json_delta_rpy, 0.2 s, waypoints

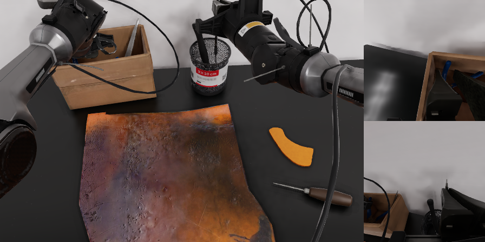R 618 -58 191, 94 29 -18, 27 -96 -10, 8. L 596 247 108, 53 34 -78, 30 -93 -20, 31. Camera 40 30 575, 61 -1 -79, -4 -100 -2

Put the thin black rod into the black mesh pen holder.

{"right": {"position": {"x": 4.1, "y": 0.3, "z": -28.2}, "rotation": {"roll": -0.6, "pitch": 0.8, "yaw": 0.0}, "grip": 0.00}, "left": {"position": {"x": -0.1, "y": 0.1, "z": 0.0}, "rotation": {"roll": 0.0, "pitch": -0.1, "yaw": 0.0}, "grip": 0.32}}
